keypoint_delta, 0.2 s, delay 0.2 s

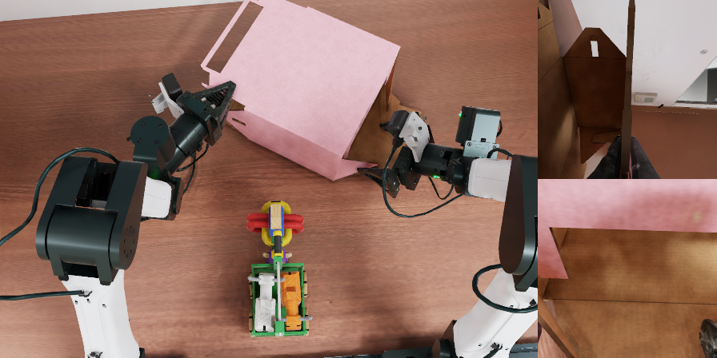R 184 859 357, -79 47 40, 47 2 88, 96. L -82 781 439, 61 2 79, 1 -100 2, 2. Camera 909, -1 94 33, 100 1 0

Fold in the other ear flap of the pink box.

R481501537498500500504497507 L504500499501506498501497498
